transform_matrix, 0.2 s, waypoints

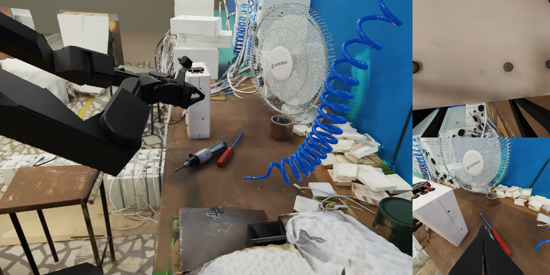R 593 88 201, 91 22 -34, 24 -97 0, 0. L 659 356 118, 80 -58 -16, -16 4 -99, 99. Camera 277 -739 546, 33 81 -48, 93 -37 0
right matrix: 0.335 0.237 0.912 0.593 0.082 -0.972 0.222 0.088 0.939 0.000 -0.345 0.201; gripper: 0.000
left matrix: -0.581 -0.164 0.797 0.659 -0.811 0.039 -0.584 0.356 0.065 -0.986 -0.156 0.118; gripper: 0.099

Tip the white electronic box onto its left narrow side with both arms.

right matrix: 0.337 0.238 0.911 0.593 0.083 -0.971 0.223 0.088 0.938 0.000 -0.347 0.201
left matrix: -0.654 -0.150 0.741 0.655 -0.753 0.032 -0.658 0.326 0.075 -0.988 -0.134 0.124
